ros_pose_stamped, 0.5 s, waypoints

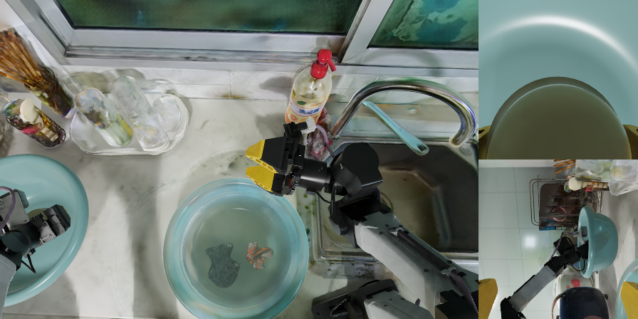R 325 -82 228, 50 87 -1, -2 -1 -100, 93. L 397 419 31, 48 11 -87, 22 -97 0, 84. Camera 140 3 768, 34 -11 -93, -31 -95 0
right_pose: {position: {x: 0.3252, y: -0.0822, z: 0.2283}, orientation: {x: -0.687, y: 0.188, z: -0.178, w: 0.679}}
right_gripper: {position: 0.0927}
left_pose: {position: {x: 0.3968, y: 0.4189, z: 0.0310}, orientation: {x: -0.962, y: -0.110, z: -0.250, w: 0.027}}
left_gripper: {position: 0.0842}

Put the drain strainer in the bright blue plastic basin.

right_pose: {position: {x: 0.3251, y: -0.0820, z: 0.2284}, orientation: {x: -0.687, y: 0.188, z: -0.178, w: 0.680}}
right_gripper: {position: 0.0939}
left_pose: {position: {x: 0.3884, y: 0.4274, z: 0.0255}, orientation: {x: -0.960, y: -0.125, z: -0.248, w: 0.031}}
left_gripper: {position: 0.0940}
